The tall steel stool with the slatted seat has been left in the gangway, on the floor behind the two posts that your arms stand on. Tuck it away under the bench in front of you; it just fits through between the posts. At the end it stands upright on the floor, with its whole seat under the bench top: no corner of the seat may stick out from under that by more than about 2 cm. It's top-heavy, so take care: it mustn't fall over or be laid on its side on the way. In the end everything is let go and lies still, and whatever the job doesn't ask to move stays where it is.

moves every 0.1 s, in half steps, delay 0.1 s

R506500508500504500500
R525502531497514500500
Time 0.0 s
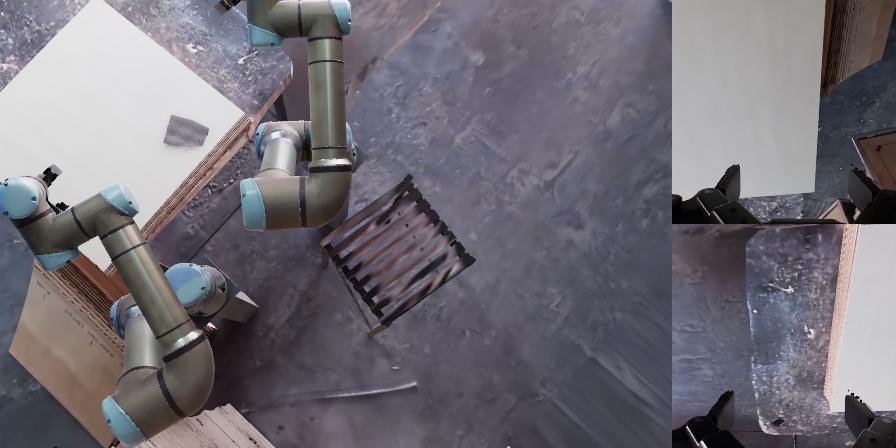C578 R436844468463587534433500426087 L322849341465589528433497426088

R556504565494528499500
R591504599492544499500
R629506623490558497500
R668510639488570497500
R711516642486580498500
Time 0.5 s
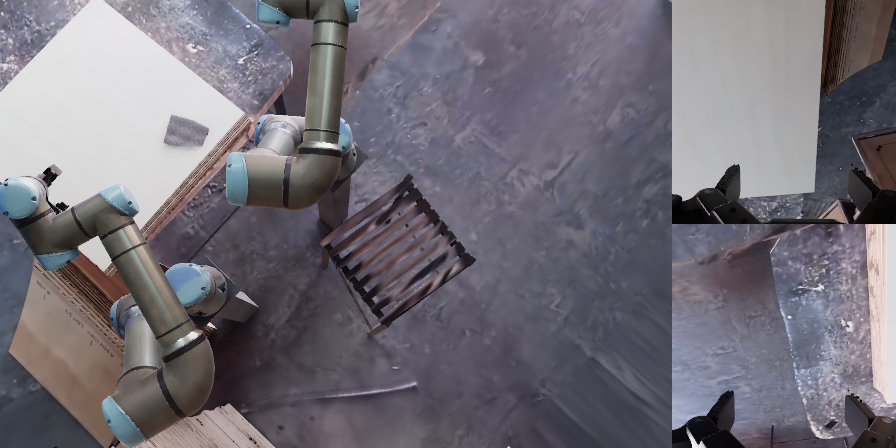C578 R455845486475589538414498449087 L322849341465589528433497426088

R753522636487590500500
R794530618487600500500
R699520569492566499500
R720524548492570499500
R768532525492580499500
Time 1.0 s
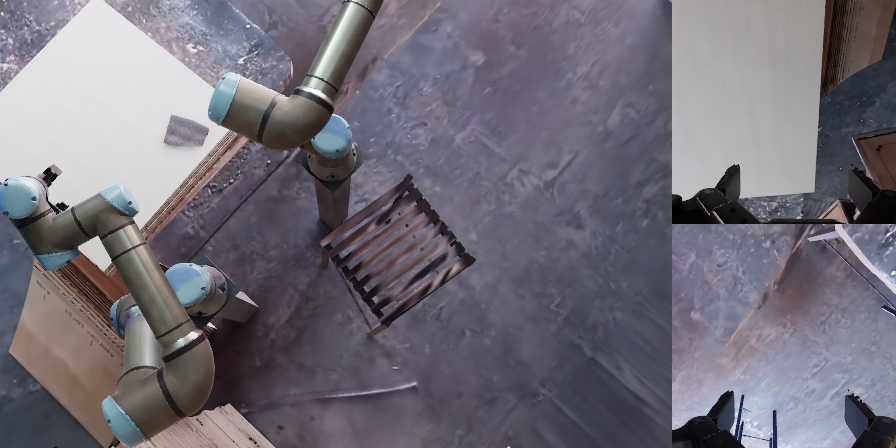C578 R507851511501593537401496511087 L322849341465589528433497426088

R743530519493572500500
R748536488493572500500
R783544452493584500500
R753540454493574500500
R744544419494574499500
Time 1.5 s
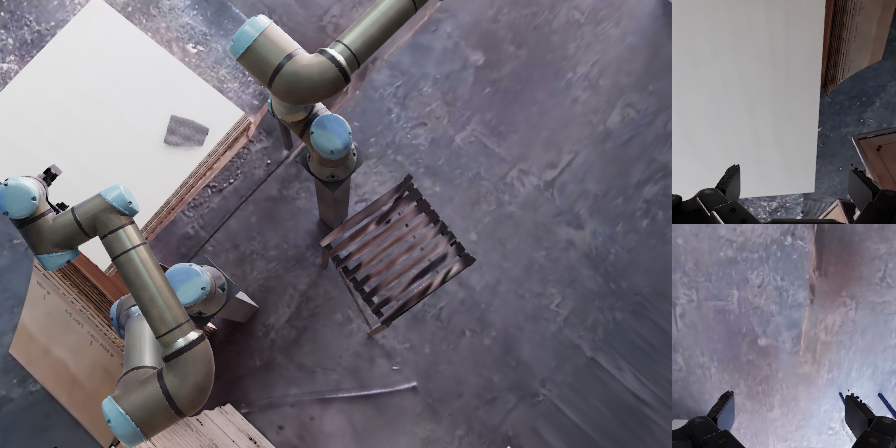C578 R568859510520595524427499568087 L322849341465589528433497426088

R762552380493582498500
R734548389493572498500
R710548366493568498500
R712556330495574496500
R687548346496566498500
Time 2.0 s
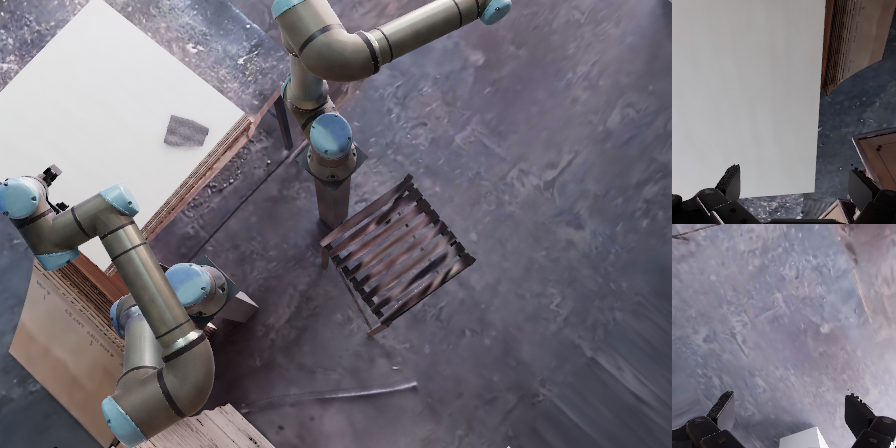C578 R618870485530595505473504596087 L322849341465589528433497426088

R657548339496560498500
R650552319495562496500
R632548335496554495500
R599542349496546495500
R587542346496546498500
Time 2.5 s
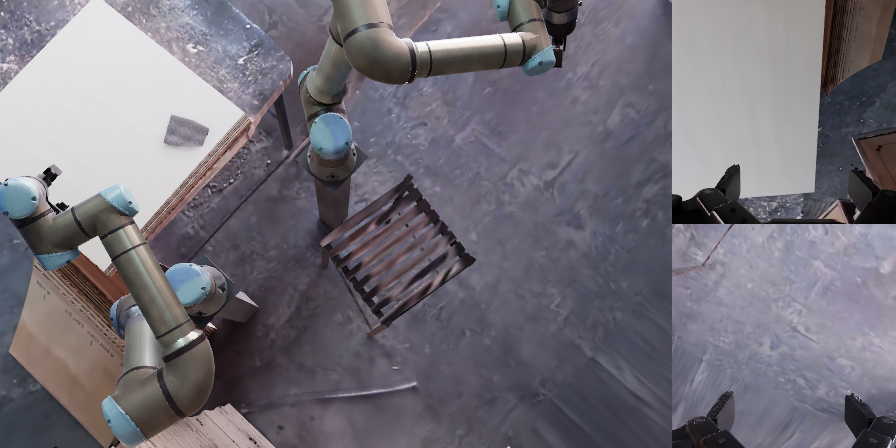C578 R654882447530594487521507598087 L322849341465589528433497426088

R601552308495556496500
R567540355496542498500
R538524410498524497500
R517510460499512498500
R504502489
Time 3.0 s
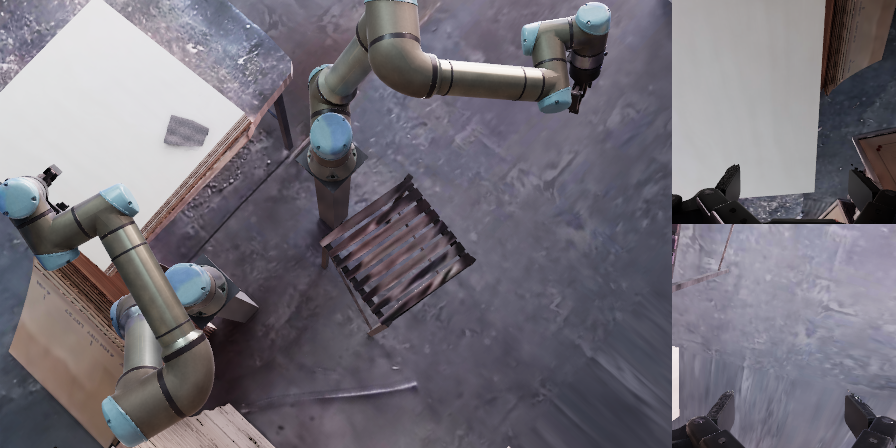C578 R669890416526593475550509586087 L322849341465589528433497426088

hold
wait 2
L504502505
L514508515500502497500
L528516531504502495500
L546524548506504491500
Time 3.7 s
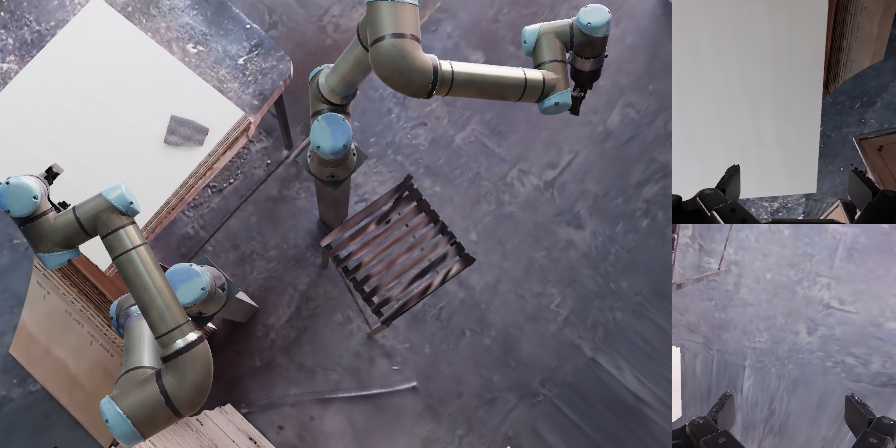C578 R669890416526593475551509586087 L323850343466589529433498426088

L562532563506504488500
L579538573505506484500
L598546579506508481500
L617552580504508479500
L633558578503508478500
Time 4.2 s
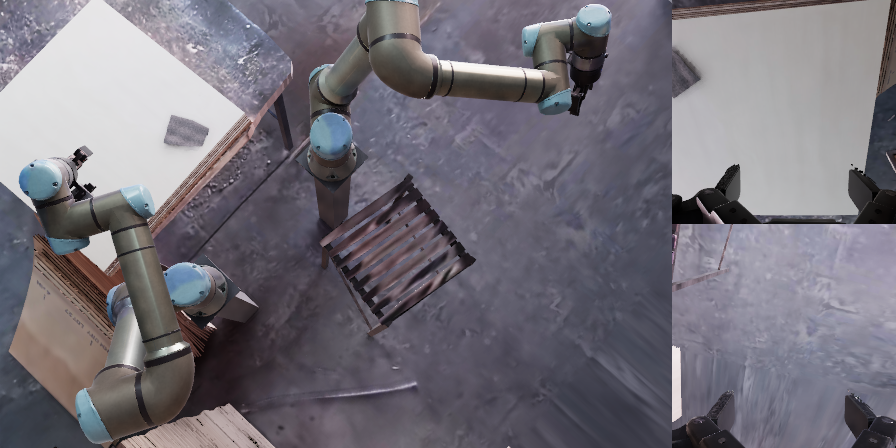C578 R669890416526593475551509586087 L340858358478591534430509429088

L648560572499508476500
L663564561498508474500
L676568546494508472500
L683572528493508473500
L688572508488508474500
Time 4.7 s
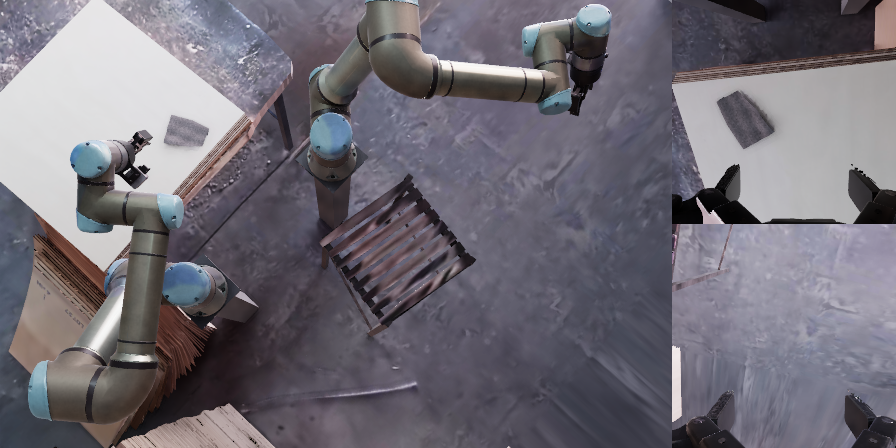C578 R669890416526593475551509586087 L376873372499594533429522433088

L688574488485508476500
L683574468482508479500
L675574450480508483500
L663572431478508487500
L648570415474506489500
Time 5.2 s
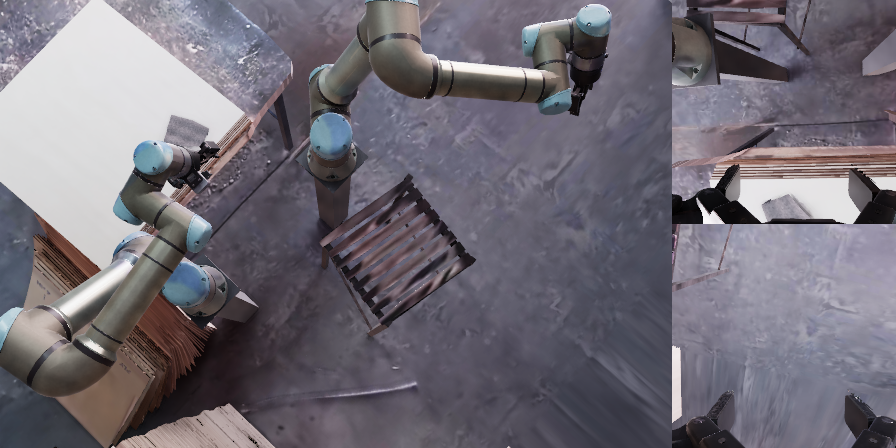C578 R669890416526593475551509586087 L417890366516597520429526434088

L633568404475506493500
L615566397476506495500
L597562393479506498500
L580558393478504501500
L564554395481504504500
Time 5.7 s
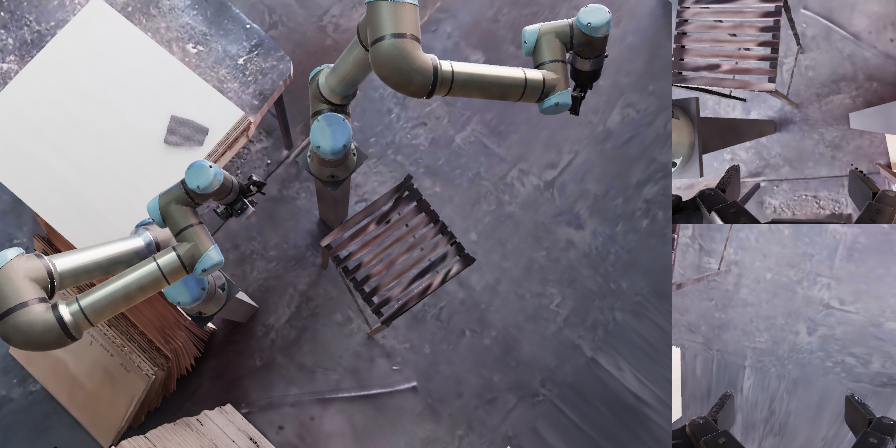C578 R669890416526593475551509586087 L445905344521598501427516434088

L549550401482504506500
L535544409485504506500
L525538419488502507500
L516532431490502507500
L511526444492502506500
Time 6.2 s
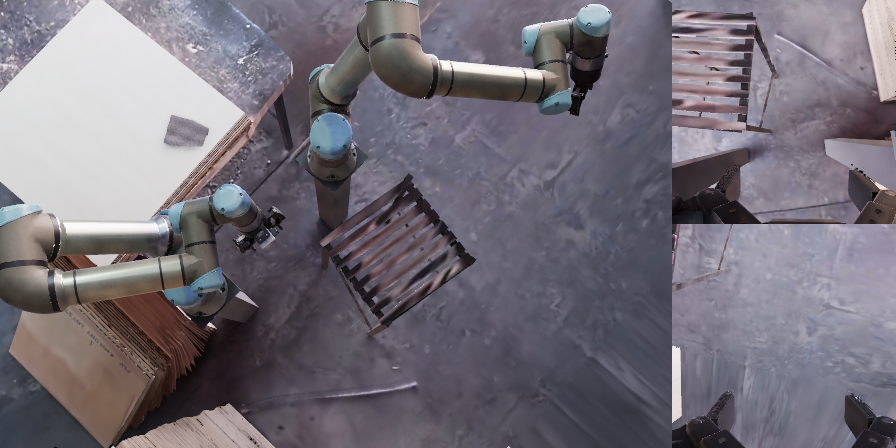C578 R669890416526593475551509586087 L454915323516598488425504434088

L506518461494502505500
L503512478
L500506490
L500502497
hold
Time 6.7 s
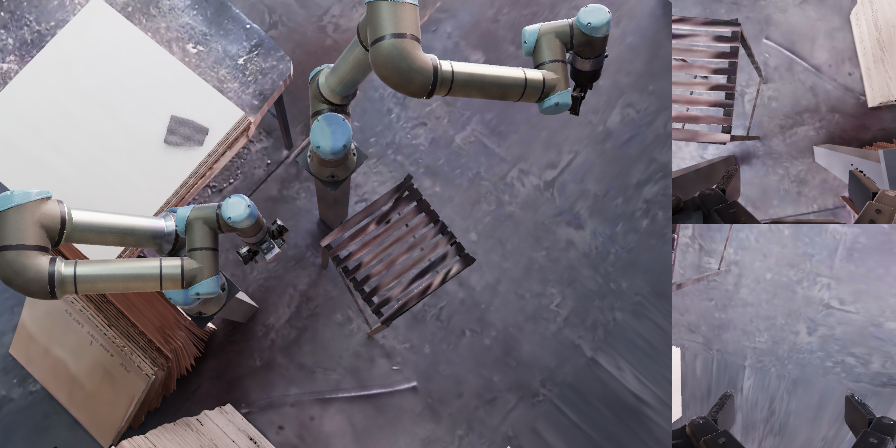C578 R669890416526593475551509586087 L455919316514598484424500435088

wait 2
L503498500
L510492500500498503500
L522484499
L534478499500496507500
L548472497499496508500
L562468496501494512500
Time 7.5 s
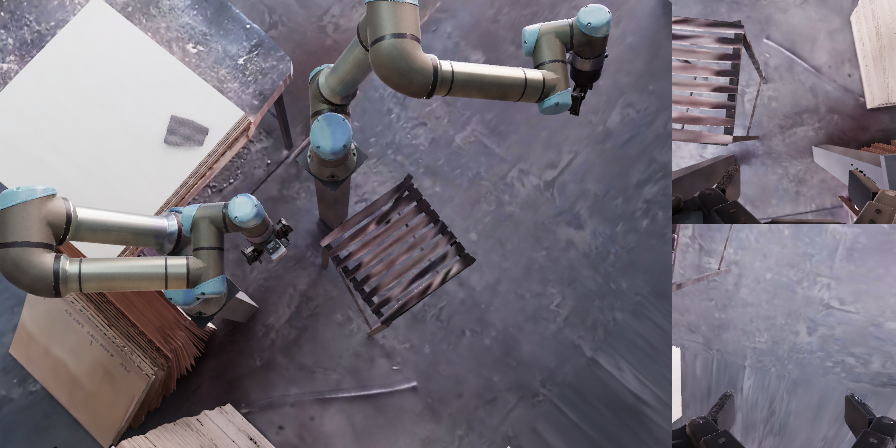C578 R669890416526593475551509586087 L459916316511598484425498434088

L574466492500494513500
L586468491501492514500
L602472489501492514500
L615480484502490516500
L627490480503490518500
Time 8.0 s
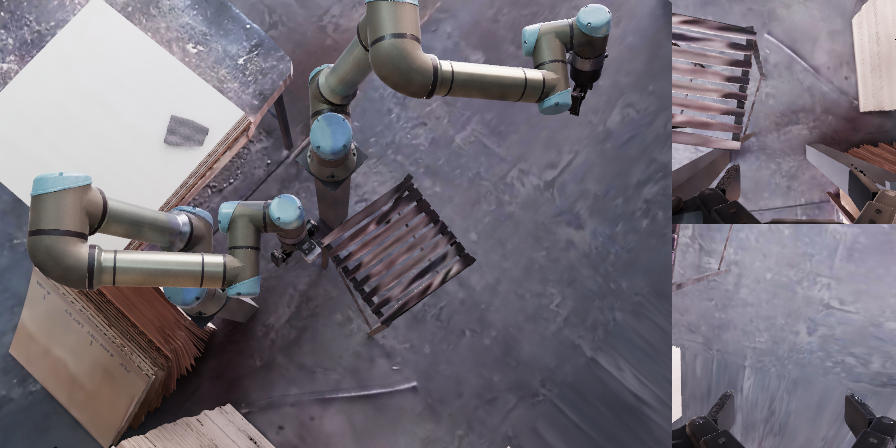C578 R669890416526593475551509586087 L478909314502599485430491430088

L637502473504490519500
L646516469506490521500
L653532461507490520500
L658552455507488520500
L659572446510488520500
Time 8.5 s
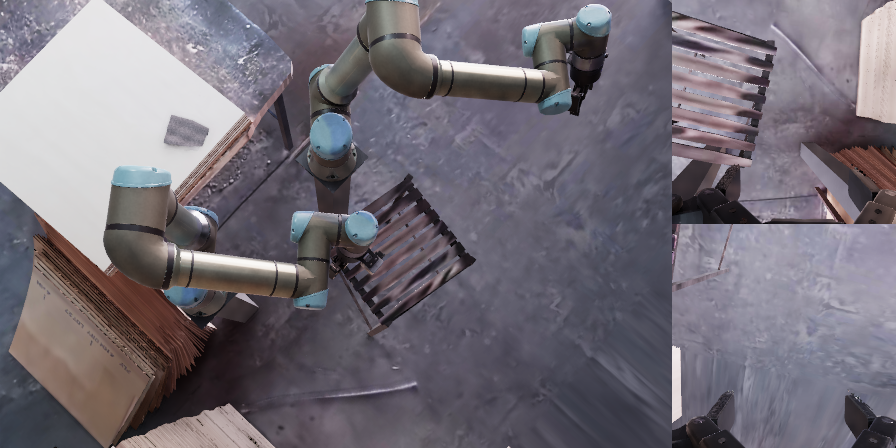C578 R669890416526593475551509586087 L511912307488599488438483424088

L657594440511488522500
L649614436511490522500
L640634431513490520500
L628650427513488520500
L616668424514488519500
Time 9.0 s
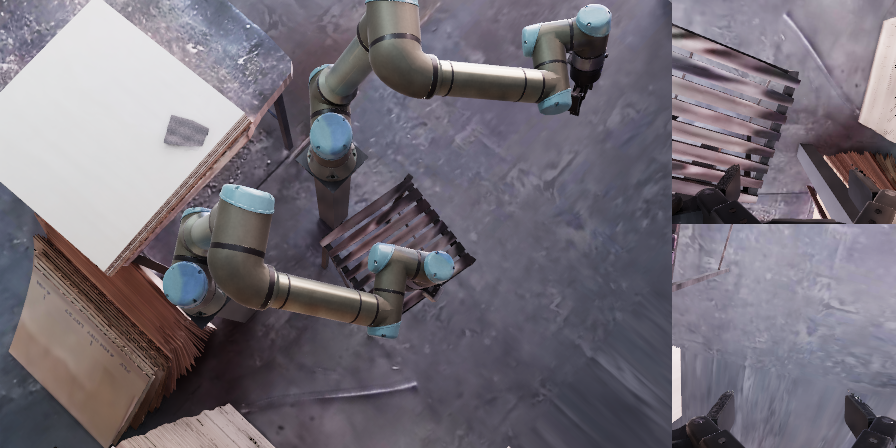C578 R669890416526593475551509586087 L545936293472596495448481417088

L598680424516490518500
L581692425518492517500
L562696426516492515500
L544702432516492515500
L526698438516492515500
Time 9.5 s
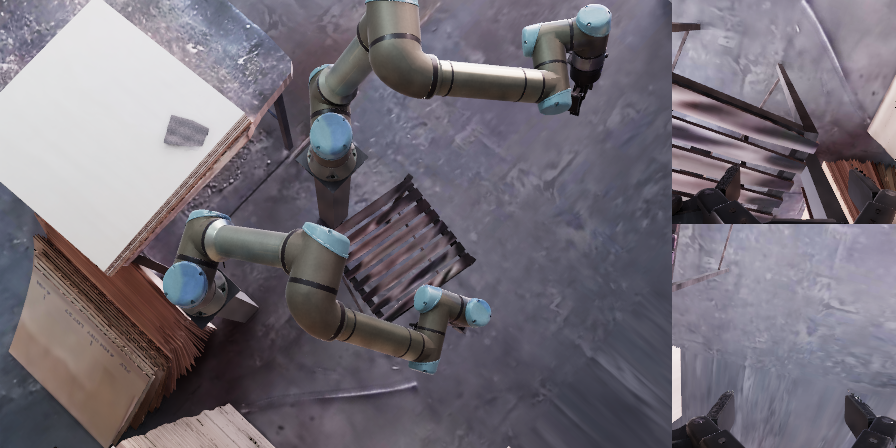C578 R669890416526593475551509586087 L565978276460591504457485411088

L511696444517492512500
L496688451516494511500
L485678459517494510500
L477664465514496509500
L473648473513496508500
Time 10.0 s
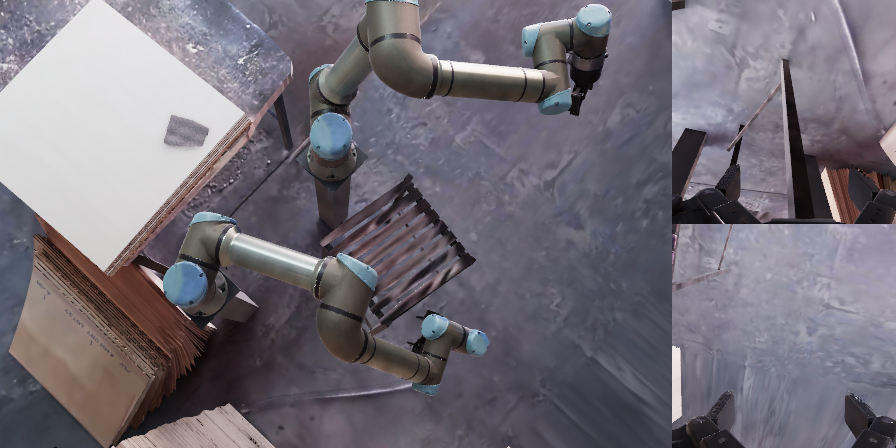C578 R669890416526593475551509586087 L566999265451586513463493407088

L469628478510498507500
L471608484511498504500
L472586489508498504500
L480564493507498502500
L486538495
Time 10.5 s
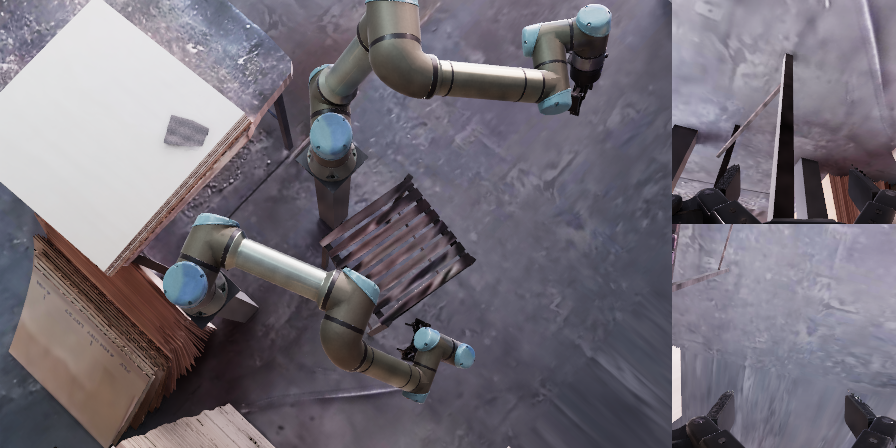C578 R669890416526593475551509586087 L560999261447583519465499406088

L493516498
L497504500
hold
hold
hold
L499506506501496502461
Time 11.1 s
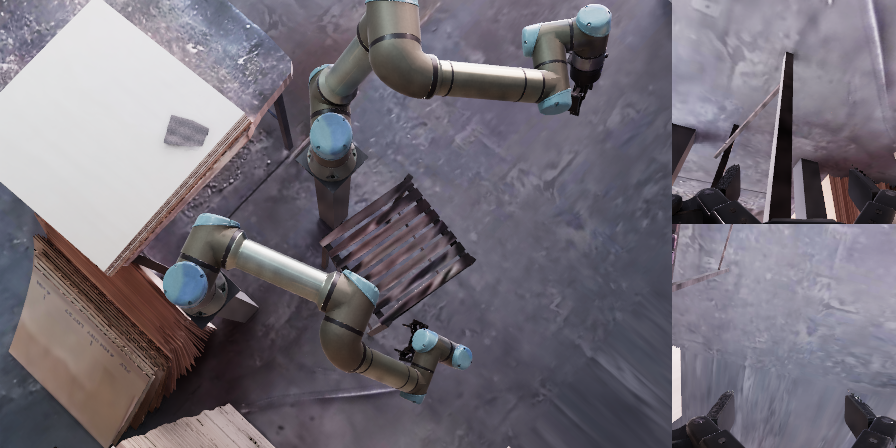C578 R669890416526593475551509586087 L558999260446582520465500406088

L496512511501492504461
L495516516501490504463
L493514518501490504478
L493514518501490504493
L493514518501488504500
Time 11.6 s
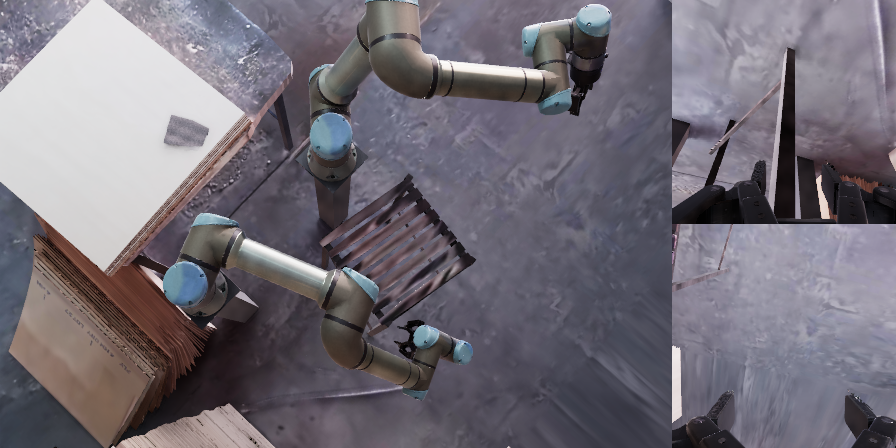C578 R669890416526593475551509586087 L557999263443580517471500404049

L493516518501490504500
L495512514502492503500
L491512512501492504469
L488512511501490504469
L487514512501490504471
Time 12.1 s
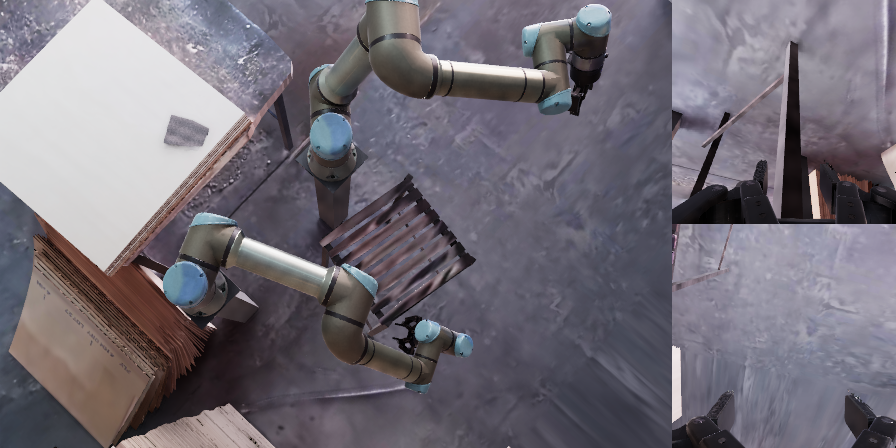C578 R669890416526593475551509586087 L556999265439578514477500403038

L487514512501490504487
L487514512502490506500
L487514512502488506500
L490512510501490504500
L487512510501490504500
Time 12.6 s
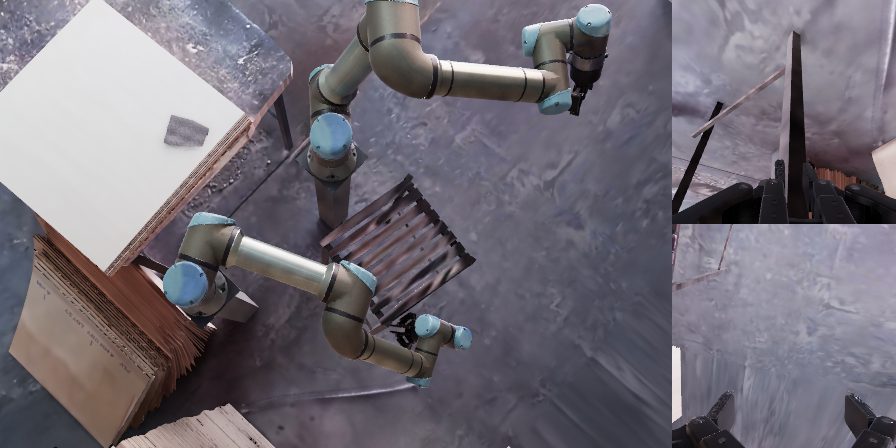C578 R669890416526593475551509586087 L553999268435576510485500401017

L486512508501490504500
L483514508501488504500
L483514508499490506500
L482512506501494504500
L481508504
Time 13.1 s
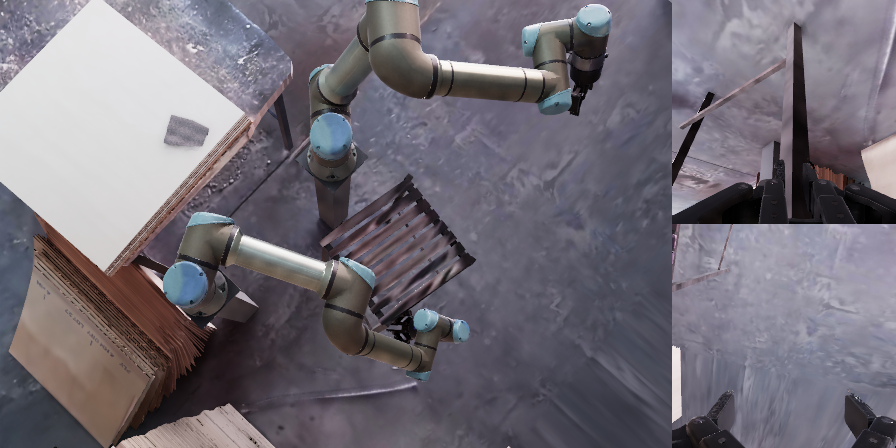C578 R669890416526593475551509586087 L550999269432573505493500400017

L481504502
L485498496
L485498494498502501500
L484498489498504501500
L486498488498506501500
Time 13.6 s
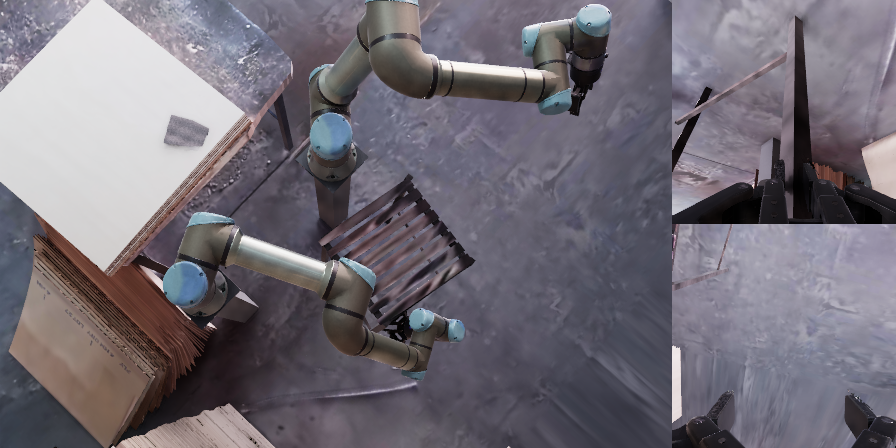C578 R669890416526593475551509586087 L546999269432573505493500400017

L482498486501506502500
L488498487
L486496485500504500500
L486496485498506501500
L480496483498506501500
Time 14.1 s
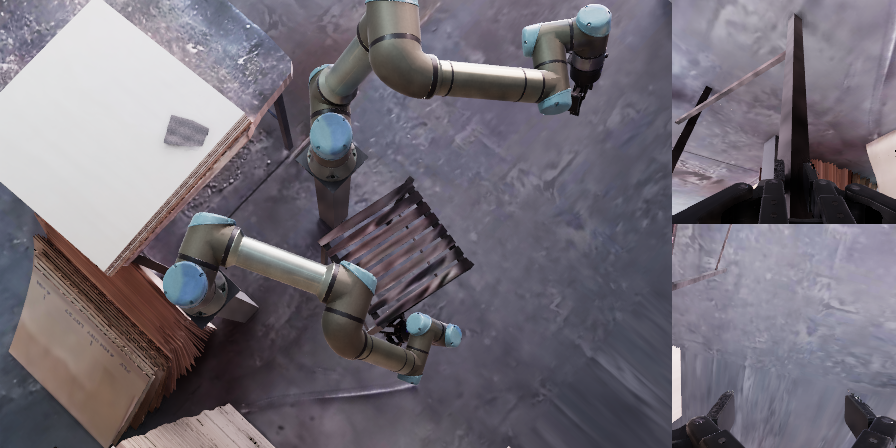C578 R669890416526593475551509586087 L543999267432572508489500401018

L484496485500506503500
L481498484501506502500
L482498483500506500500
L481498482500506500500
L488496487
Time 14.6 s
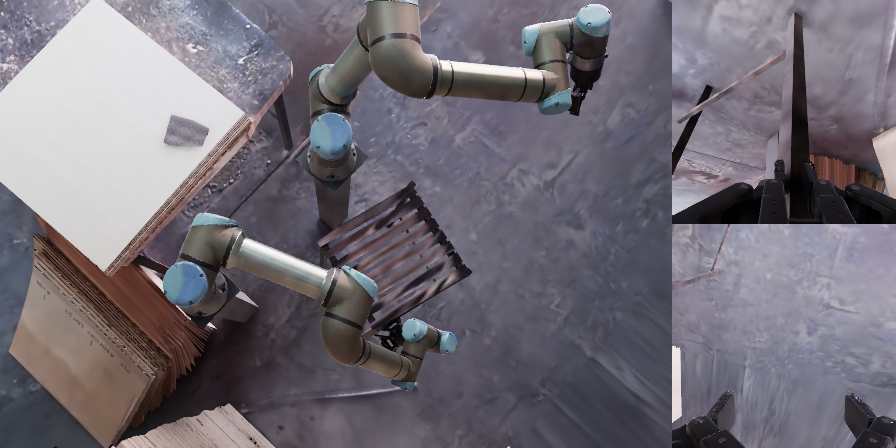C578 R669890416526593475551509586087 L539999264431572511484500401018

L489496488500504503500
L486496488498506501500
L481496484498506501500
L479498486500506500500
L482498486501506502500
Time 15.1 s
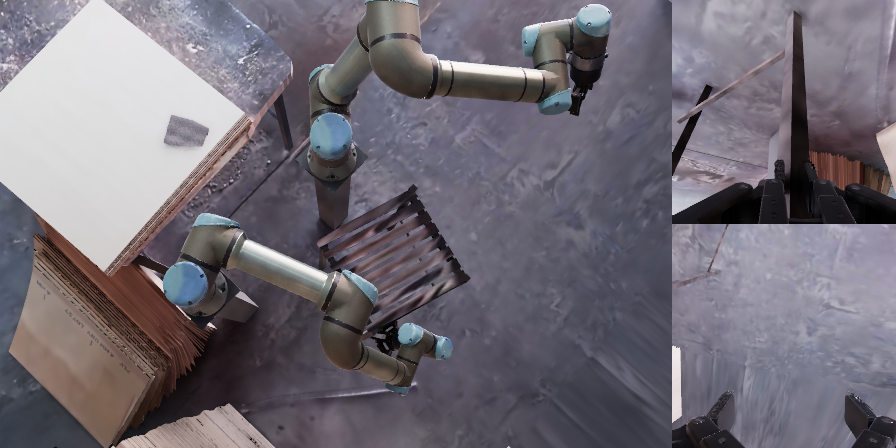C578 R669890416526593475551509586087 L535999262431571514480500402018

L481498484501506502500
L481496484500506503500
L486496488
L487496490498504501500
L484496489500504500500
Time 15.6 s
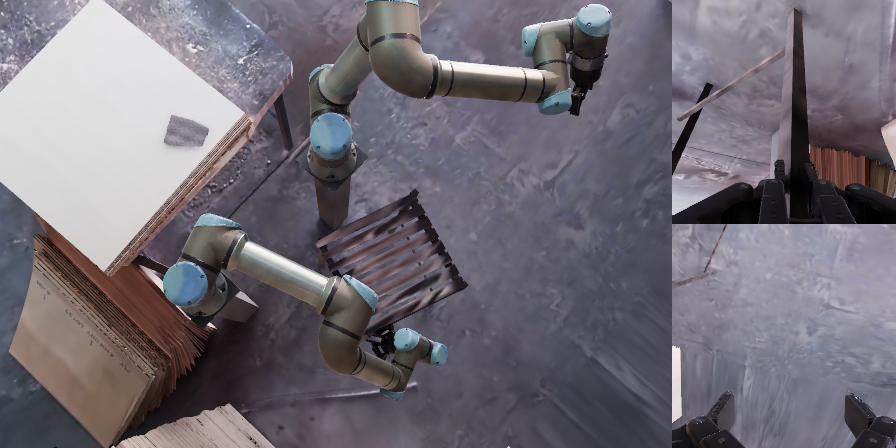C578 R669890416526593475551509586087 L532999260431571517476500403018

L480496487500506500500
L480498487501506502500
L480498487500506503500
L479498486500506503500
L478498487498506501500
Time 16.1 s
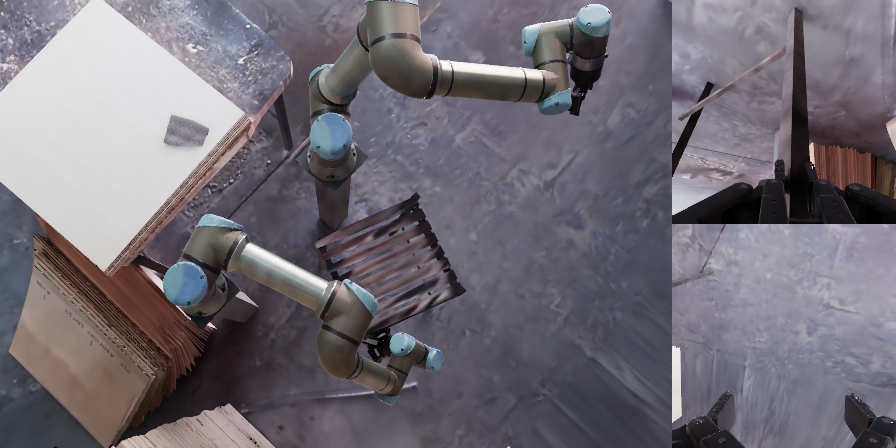C578 R669890416526593475551509586087 L528999258432570520472500404018

L486496491
L486496491500504500500
L484496492501506502500
L479496488501508502500
L479496488500506503500
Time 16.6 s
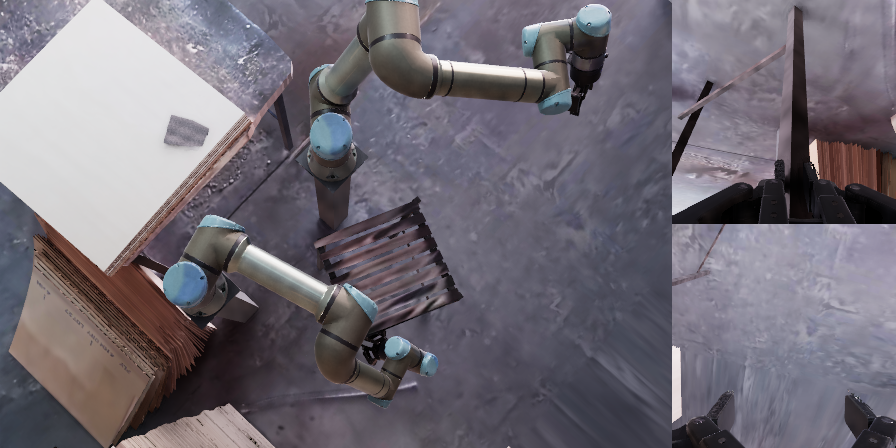C578 R669890416526593475551509586087 L524999256432570523468500405018

L479498488498506501500
L479498488498506501500
L479498488500506500500
L486496491
L487496492501504502500
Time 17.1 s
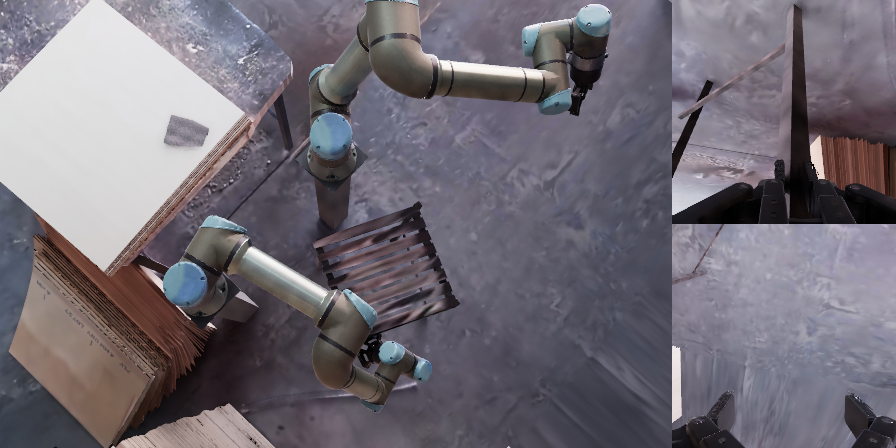C578 R669890416526593475551509586087 L519999254433569527463500407018

L484496492
L478496491500506503500
L477498490498506501500
L477498490500508500500
L477498490500506500500
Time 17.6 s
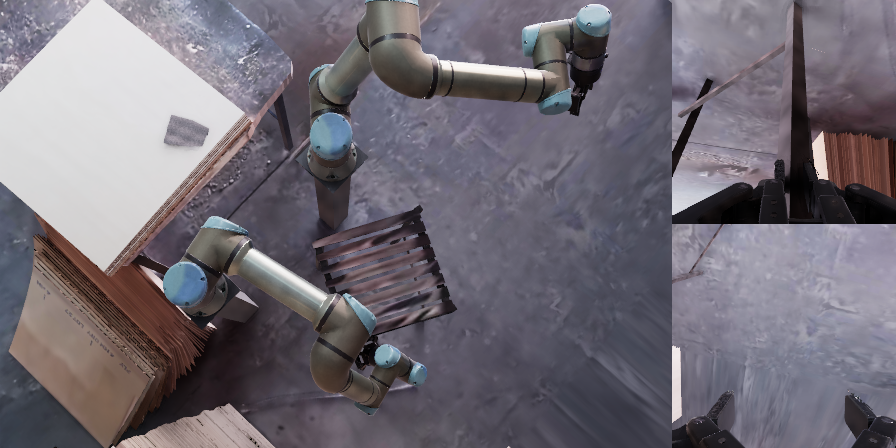C578 R669890416526593475551509586087 L515999253433569529460500409018

L478496491501506502500
L485496494
L500500500500500500500
L500500500
L520500503
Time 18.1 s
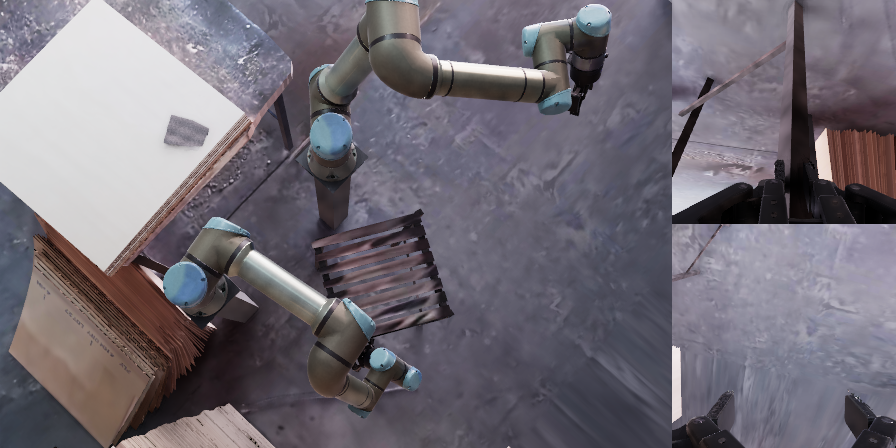C578 R669890416526593475551509586087 L513999252434568532457500410018

L512500506
L506502505
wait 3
L496500501
L494500499
L488498497500502503500
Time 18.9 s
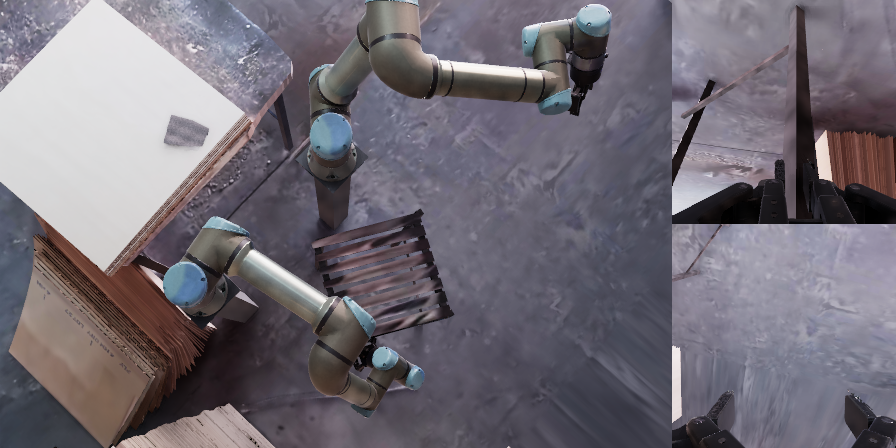C578 R669890416526593475551509586087 L514999252434568531457500410018

L487496492
L481494492501504502500
L481494492501504502500
L478492491501506502500
L486494491
